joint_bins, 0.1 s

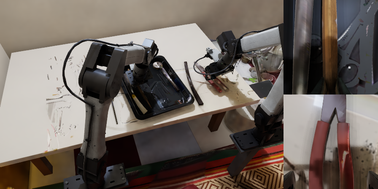R joints 2 93 50 -25 -4 -10, 341 -295 35, 36 8 -93, 22 -97 1, 73. L joints -39 117 85 -42 -15 -46, 373 74 53, 37 3 -93, 16 -99 3, 12. Camera -296 232 743, 64 -17 -75, -27 -96 -1

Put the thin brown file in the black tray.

128 129 128 128 128 128 193 128 129 129 127 128 128 0
